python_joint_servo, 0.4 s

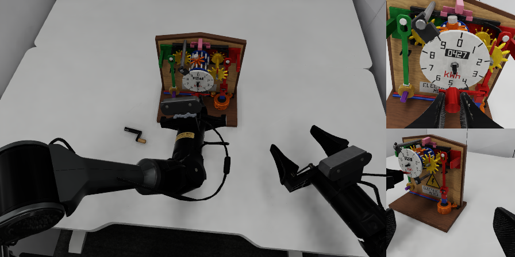R joints -14 70 -10 -55 -58 27, 285 -219 219, 84 51 -17, 52 -85 -1, 90. L joints -59 120 -69 -76 -59 34, 399 -11 168, 96 -2 -26, 3 -99 17, 12. Camera 16 -43 702, 50 5 -87, 10 -99 0
right.servo_j([-0.236, 1.222, -0.176, -0.956, -1.016, 0.467])
right.gripper.move(0.090)
left.servo_j([-1.031, 2.090, -1.208, -1.329, -1.031, 0.601])
left.gripper.move(0.012)

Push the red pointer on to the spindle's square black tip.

left.servo_j([-1.023, 2.085, -1.230, -1.329, -1.036, 0.606])
left.gripper.move(0.000)
